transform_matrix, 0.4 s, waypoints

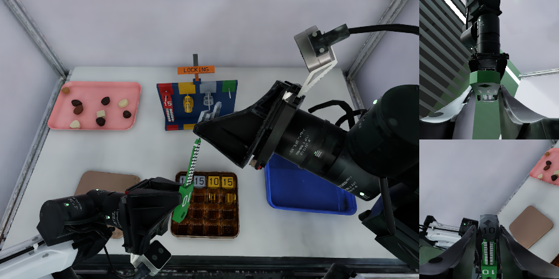R 202 -23 472, 54 84 -1, 62 -40 -67, 22. L 129 21 379, -21 -91 35, 62 -41 -67, 26. Camera 27 -23 737, 49 1 -87, 1 -100 0
right matrix: 0.568 0.620 0.542 0.202 -0.361 -0.404 0.841 -0.023 0.740 -0.673 -0.006 0.472; gripper: 0.022
left matrix: -0.756 0.618 -0.215 0.129 -0.075 -0.408 -0.910 0.021 -0.650 -0.672 0.355 0.379; gripper: 0.026

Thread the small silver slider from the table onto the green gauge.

right matrix: 0.582 0.611 0.537 0.203 -0.345 -0.411 0.843 -0.021 0.736 -0.676 -0.029 0.468; gripper: 0.000
left matrix: -0.763 0.610 -0.214 0.129 -0.070 -0.408 -0.910 0.021 -0.642 -0.680 0.354 0.379; gripper: 0.000
